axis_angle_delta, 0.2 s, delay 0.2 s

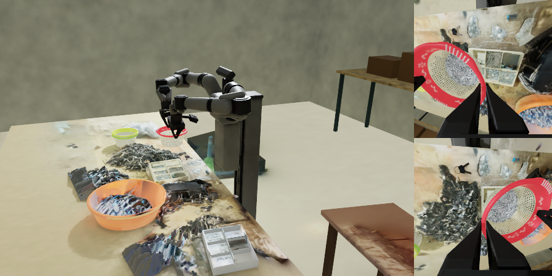R 341 -73 219, -1 22 -98, 1 98 22, 8. L 340 77 211, -1 -24 -97, -1 97 -24, 9. Base. Camera 763 1768 834, -31 -89 -34, -94 33 0

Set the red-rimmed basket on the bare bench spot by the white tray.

right position: 0.0 0.0 0.0; gripper: 4.0
left position: 0.2 0.3 -0.1; rotation: 0.85 -0.51 0.11 1.0; gripper: 0.0
base: 0.0 0.0 0.0
